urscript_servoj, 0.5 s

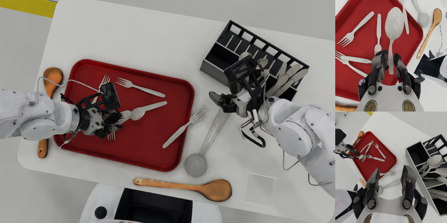R joints -23 -32 3 -101 -8 -6 24, 447 -104 204, 38 69 -62, 72 -64 -27, 61. L joints 3 -39 49 -100 10 -9 3, 311 158 87, 17 -64 -75, -80 -54 28, 15. Camera 227 -11 998, 16 4 -99, 22 -98 0
servoj([-0.4061, -0.5631, 0.0583, -1.7625, -0.1336, -0.1044, 0.4241]) # right
rq_move(125) # right
servoj([0.0453, -0.6750, 0.8538, -1.7452, 0.1720, -0.1534, 0.0597]) # left
rq_move(224) # left

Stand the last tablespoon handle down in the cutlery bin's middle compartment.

servoj([-0.4821, -0.6399, 0.0157, -1.5858, -0.3522, -0.5171, 0.1523]) # right
rq_move(123) # right
servoj([0.1810, -0.9022, 0.7692, -1.3704, 0.3733, -0.4844, 0.4036]) # left
rq_move(255) # left
